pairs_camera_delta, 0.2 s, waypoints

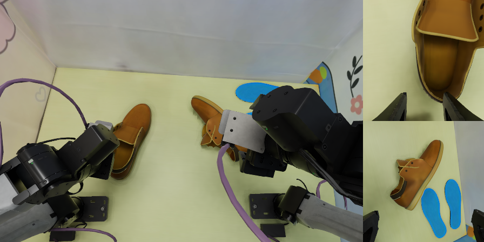R 140 21 446, -23 -12 97, 23 -97 -7, 90. L -214 97 586, -2 2 100, 98 19 1, 34. Camera 728, 1 -29 -96

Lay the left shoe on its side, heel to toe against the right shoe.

R: position x=-1 y=+1 z=+0 rotation rx=+0.3 ry=+0.3 rz=+0.3 | L: position x=-3 y=-3 z=+1 rotation rx=+1.0 ry=-0.2 rz=+0.0 grip=+1
